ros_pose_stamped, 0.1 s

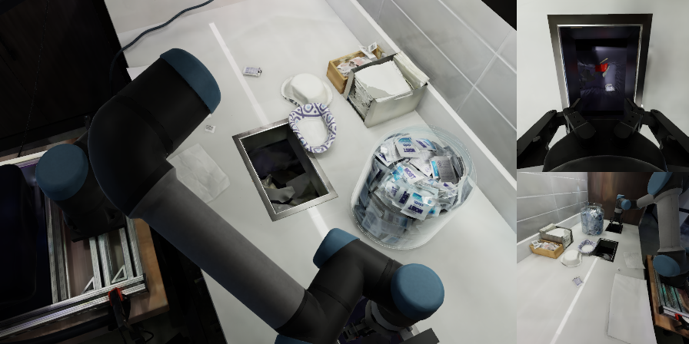R 538 -511 26, 0 0 -100, -100 -6 0, 85. Camera 264 -575 896, 17 49 -85, 94 -33 0
pose: {position: {x: 0.5380, y: -0.5106, z: 0.0260}, orientation: {x: 0.729, y: -0.685, z: 0.000, w: 0.000}}
gripper: {position: 0.0848}

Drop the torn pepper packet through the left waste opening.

pose: {position: {x: 0.5366, y: -0.5060, z: 0.0421}, orientation: {x: 0.729, y: -0.685, z: 0.001, w: 0.000}}
gripper: {position: 0.0847}
